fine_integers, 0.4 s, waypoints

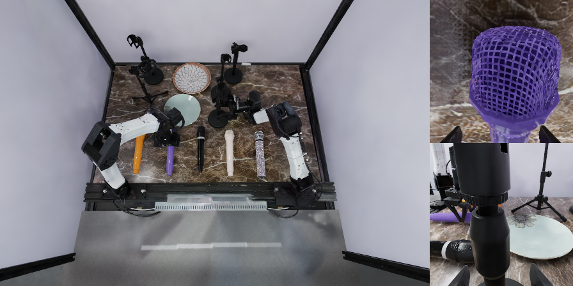R 387 -42 85, -19 98 1, 98 19 -3, 57. L 221 203 32, -10 2 -100, -1 -100 -2, 73. Camera -144 -14 1034, 35 -1 -94, -1 -100 1
38691,-4166,8544,-10815,-12661,-10513,5683,22086,20329,3198,-31197,66,1519,7343

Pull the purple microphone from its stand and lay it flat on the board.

38243,-4361,7748,-11038,-12525,-10133,9262,22749,19758,4051,-31487,82,1077,9320
